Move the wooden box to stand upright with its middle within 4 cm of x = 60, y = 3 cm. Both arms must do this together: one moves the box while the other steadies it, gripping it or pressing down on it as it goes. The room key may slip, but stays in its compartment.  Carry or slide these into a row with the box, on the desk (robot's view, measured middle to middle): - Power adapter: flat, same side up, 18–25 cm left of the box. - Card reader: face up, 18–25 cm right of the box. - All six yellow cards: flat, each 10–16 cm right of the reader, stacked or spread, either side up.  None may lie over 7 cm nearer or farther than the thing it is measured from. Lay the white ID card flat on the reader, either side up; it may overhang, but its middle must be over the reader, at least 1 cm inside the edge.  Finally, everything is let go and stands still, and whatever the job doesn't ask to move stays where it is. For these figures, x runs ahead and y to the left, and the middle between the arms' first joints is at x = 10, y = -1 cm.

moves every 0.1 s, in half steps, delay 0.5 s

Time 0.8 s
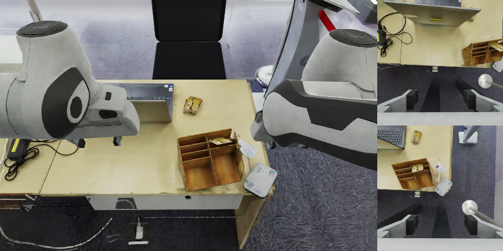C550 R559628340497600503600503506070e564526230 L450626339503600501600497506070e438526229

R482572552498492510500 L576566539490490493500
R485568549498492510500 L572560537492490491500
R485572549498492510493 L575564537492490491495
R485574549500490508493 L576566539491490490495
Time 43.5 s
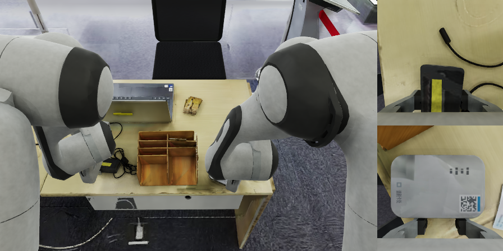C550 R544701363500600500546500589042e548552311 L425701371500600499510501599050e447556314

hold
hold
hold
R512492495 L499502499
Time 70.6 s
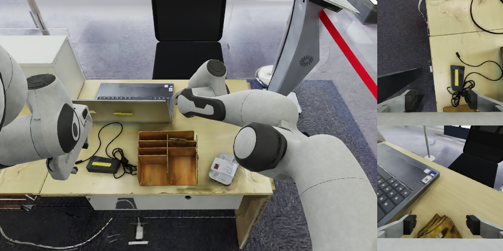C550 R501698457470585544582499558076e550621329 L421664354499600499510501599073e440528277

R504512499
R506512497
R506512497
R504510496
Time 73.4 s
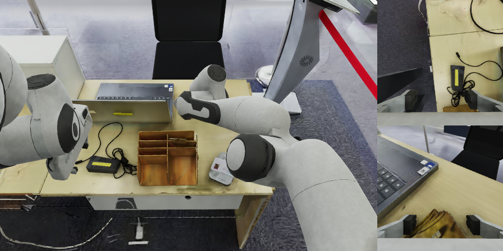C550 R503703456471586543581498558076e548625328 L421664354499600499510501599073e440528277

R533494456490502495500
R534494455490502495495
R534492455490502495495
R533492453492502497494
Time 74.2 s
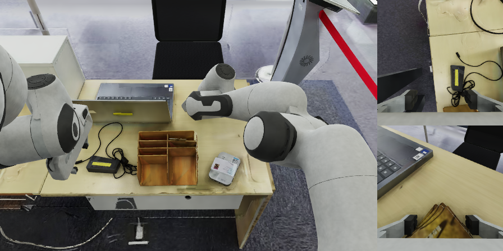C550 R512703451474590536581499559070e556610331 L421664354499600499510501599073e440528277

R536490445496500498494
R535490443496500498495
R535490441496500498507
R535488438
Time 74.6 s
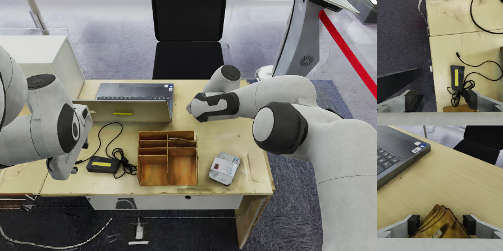C550 R517703447475590535581500558066e560604332 L421664354499600499510501599073e440528277

R535488435
R537488434
R535486432
R537486431
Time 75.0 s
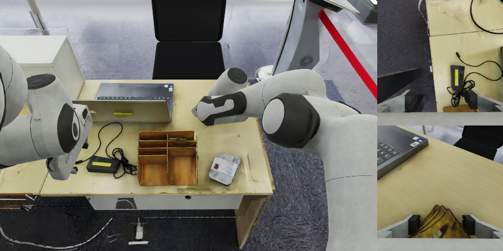C550 R523703443476590535582499558065e563598332 L421664354499600499510501599073e440528277

R535486429496496498500
R536484426496494498500
R536484424494494497500
R536484421494494497500
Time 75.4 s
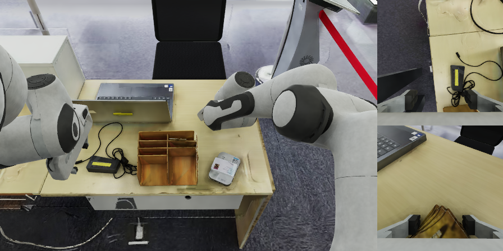C550 R529703437477591535582499557064e567593331 L421664354499600499510501599073e440528277

R536482421493494495500
R536482418493492495500
R535482416495492494500
R535484414495492494500
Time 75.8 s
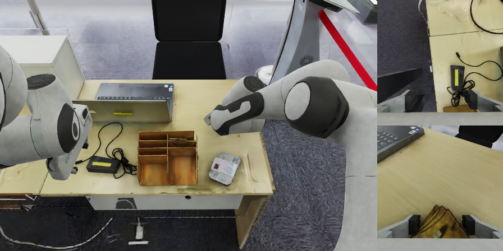C550 R535703431477591534583500556064e571587330 L421664354499600499510501599073e440528277

R533484412495492494500
R529484411493492495500
R529484411493492495500
R528484409493492495500
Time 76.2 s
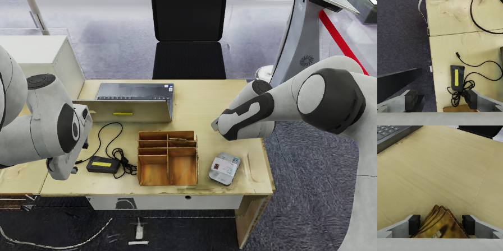C550 R542703423479593531583501555064e575581328 L421664354499600499510501599073e440528277

R528484409495492494500
R524484408495492494500
R522484406496492496500
R519486409497492497500
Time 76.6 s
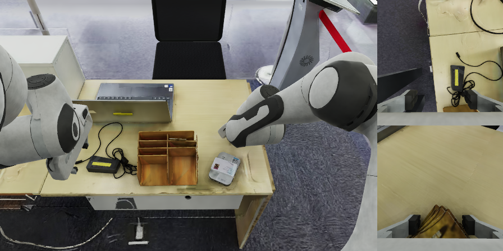C550 R548703414481594528583500555064e578576325 L421664354499600499510501599073e440528277

R516488414499492499500
R510488425499492499500
R507488434499492501500
R502490441499492501500
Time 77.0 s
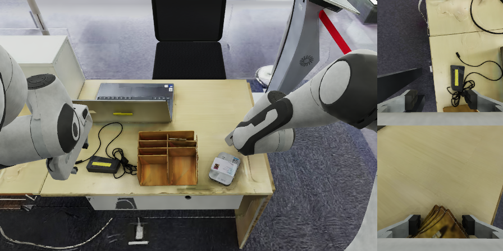C550 R554703404483595525583500555063e579571323 L421664354499600499510501599073e440528277

R501492448500492500500
R499492452500492500500
R496492457500490500507
R495492459500490500494
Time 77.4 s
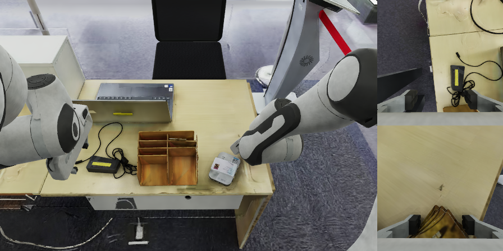C550 R558703396485596524584499555063e581567320 L421664354499600499510501599073e440528277

R493492460500490500494
R495492456499492501500
R496494460499492501500
R493494466499492501500
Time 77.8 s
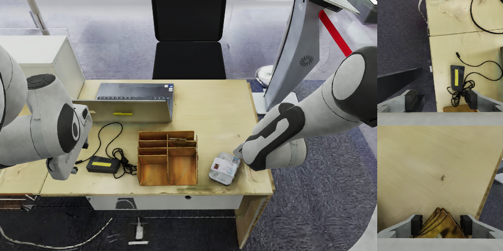C550 R560703391485596524584499555058e581566319 L421664354499600499510501599073e440528277

R491492467499492501500
R491492470499492501500
R491492470499492501500
R490492471499492501500
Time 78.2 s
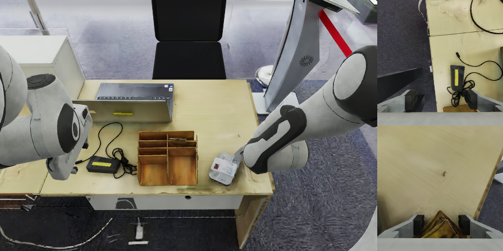C550 R560703389485596524584499555052e582565319 L421664354499600499510501599073e440528277

R490492471499492501500
R490492471499492501500
R490492471499492501500
R490492471499492501500
R490494474499494501500
R492494483
R492494491
R492492497
R490492498
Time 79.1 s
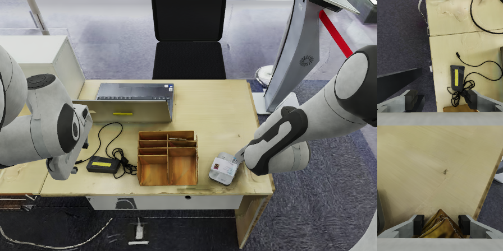C550 R560703388485596524583499556052e582565319 L421664354499600499510501599073e440528277

R490492498
R490492498
R490492498
R490492498
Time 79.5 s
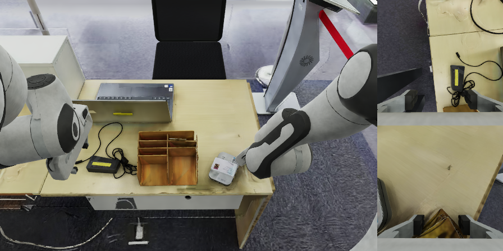C550 R560703385484596523582500557052e582564318 L421664354499600499510501599073e440528277

R493492498
R496494498
hold
hold
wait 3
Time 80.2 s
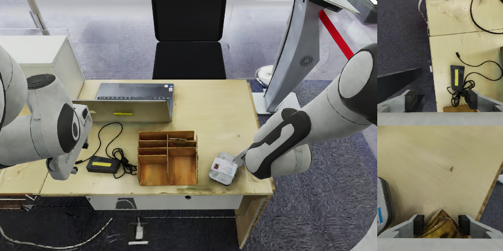C550 R559703385484596523581500558052e583563318 L421664354499600499510501599073e440528277

R495496510
R494492517
R492474527
R490460534
R496430525
R502406511
R518396475482500487513
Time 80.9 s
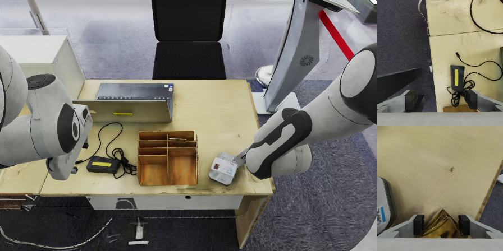C550 R559702385483596523581500558052e583563317 L421664354499600499510501599073e440528277

R531396436468500477513
R539400407459500470520
R538400394456502467513
R525426420468502477508
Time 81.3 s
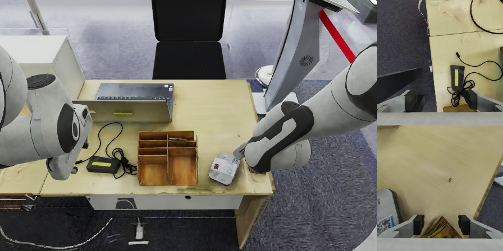C550 R557696389482595525581500558052e583559315 L421664354499600499510501599073e440528277

R511454449481504488500
R497482476492504497500
R491502490494504503500
R489508497496504504500
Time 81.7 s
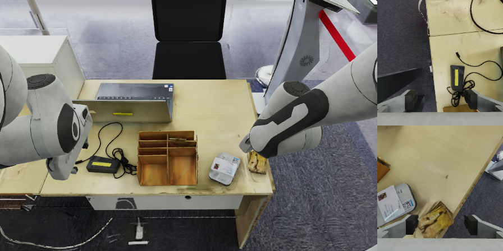C550 R562682382492599511581500559074e581547305 L421664354499600499510501599073e440528277

R490508501496504504500
R490506504496504504500
R490506504496504504500
R490506504496504504500
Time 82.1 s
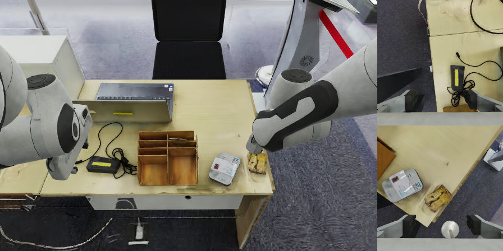C550 R565674374502600502580497560078e576538295 L421664354499600499510501599073e440528277

R490506504496504504500
R490506504496504504500
R488504505
R490504507
R491504508
R495504510
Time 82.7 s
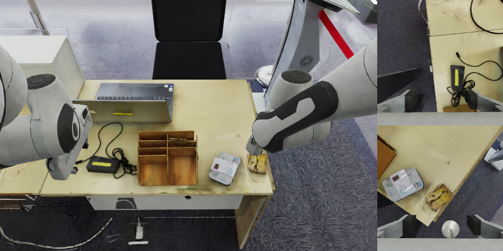C550 R565674373502600501580498559078e576538295 L421664354499600499510501599073e440528277

R495504510
R497504508
R497504508
R498504507
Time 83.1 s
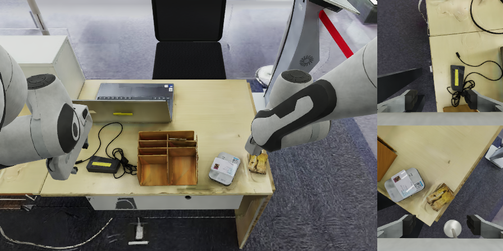C550 R565674373501600500582499557078e576538295 L421664354499600499510501599073e440528277

R498504507
R498504507
R498504507
R498504507
R498504507
R498506507
R500506506
R501506501
R503504500
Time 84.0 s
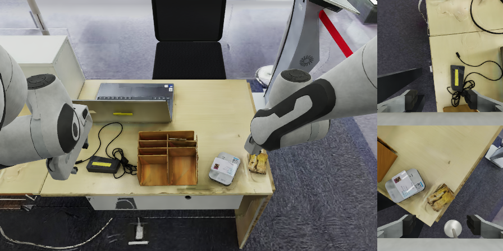C550 R564674373501600500582500557078e576538295 L421664354499600499510501599073e440528277

R503502500
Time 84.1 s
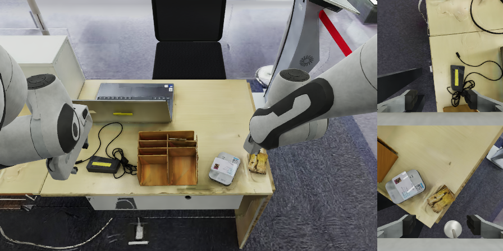C550 R564674374500600499581500558078e576539296 L421664354499600499510501599073e440528277

done
